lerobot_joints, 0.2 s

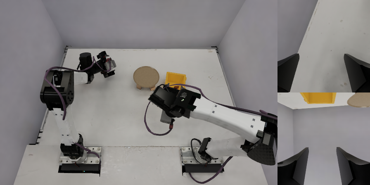R joints 57 76 62 -60 44 -111, 268 -156 244, 69 -20 -70, 25 97 -3, 56. L joints -2 120 66 30 43 62, 533 193 96, 64 -70 -32, -70 -36 -61, 92. Camera -115 15 870, 49 0 -87, 0 -100 0
{"right_j1.pos": 56.7, "right_j2.pos": 76.1, "right_j3.pos": 62.0, "right_j4.pos": -60.0, "right_j5.pos": 44.1, "right_j6.pos": -110.6, "right_grip.pos": 60, "left_j1.pos": -2.2, "left_j2.pos": 119.6, "left_j3.pos": 66.0, "left_j4.pos": 29.6, "left_j5.pos": 43.3, "left_j6.pos": 62.0, "left_grip.pos": 100}

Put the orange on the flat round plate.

{"right_j1.pos": 56.7, "right_j2.pos": 76.1, "right_j3.pos": 62.0, "right_j4.pos": -60.0, "right_j5.pos": 44.1, "right_j6.pos": -110.6, "right_grip.pos": 61, "left_j1.pos": 0.0, "left_j2.pos": 114.4, "left_j3.pos": 68.2, "left_j4.pos": 18.0, "left_j5.pos": 35.1, "left_j6.pos": 51.2, "left_grip.pos": 99}
